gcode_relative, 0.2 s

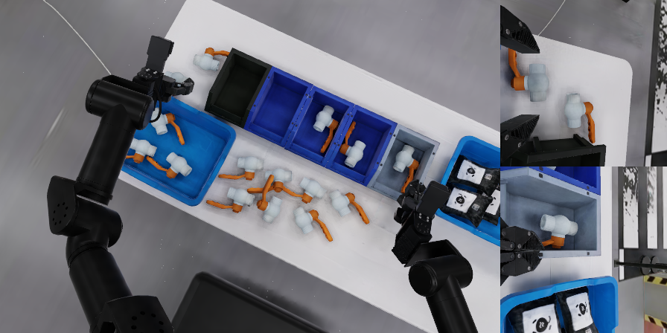R 593 -172 65, 71 1 -71, 1 -100 0, 3. L 569 533 84, 53 8 -85, 12 -99 -2, 88. Camera 210 125 1410, 17 8 -98, 45 -89 0

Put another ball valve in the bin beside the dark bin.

T1 G91 G1 X0.0 Y0.0 Z0.0 A0.0 B0.0 C0.0 S0.0
T2 G91 G1 X-0.1 Y-0.1 Z-1.2 A-0.1 B0.2 C0.1 S89.3
